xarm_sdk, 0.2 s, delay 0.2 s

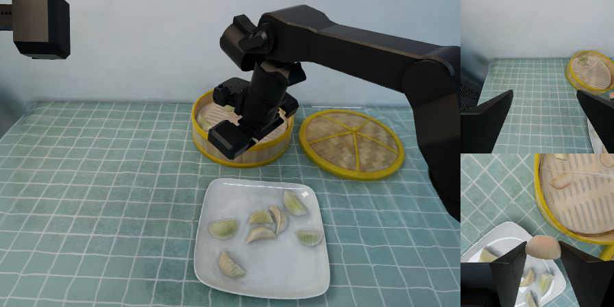R 413 -5 115, 15 15 -98, 72 -70 1, 40. L 353 295 336, 75 0 -66, -1 -100 -1, 86. Camera 8 39 495, 71 -2 -71, -1 -100 2
right.set_servo_cartesian([412.9, -5.2, 115.1, 179.5, -12.3, 45.9])
right.set_gripper_position(392)
left.set_servo_cartesian([353.3, 295.3, 336.5, -179.5, -49.0, -1.0])
left.set_gripper_position(845)

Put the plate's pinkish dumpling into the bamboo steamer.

right.set_servo_cartesian([512.7, -26.6, 94.2, 185.3, -24.8, 23.2])
right.set_gripper_position(350)
left.set_servo_cartesian([353.4, 295.4, 336.5, -179.5, -49.0, -1.0])
